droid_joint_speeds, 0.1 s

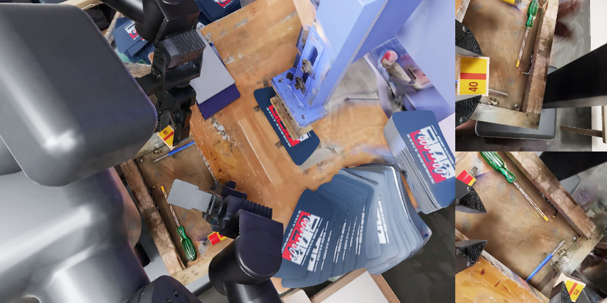R joints -31 -60 84 -138 30 33 58, 165 -77 22, -9 33 -94, 77 62 14, 36. L joints -35 56 -72 -112 -25 -32 -69, 160 111 24, -37 -28 -88, -18 96 -23, 51. Camera 135 -197 957, 13 21 -97, 85 -52 0

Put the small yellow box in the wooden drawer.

[-0.12, 0.04, 0.02, 0.02, 0.07, -0.06, 0.08, 0.64, 0.05, -0.12, -0.10, -0.03, -0.12, 0.04, -0.05, 0.54]
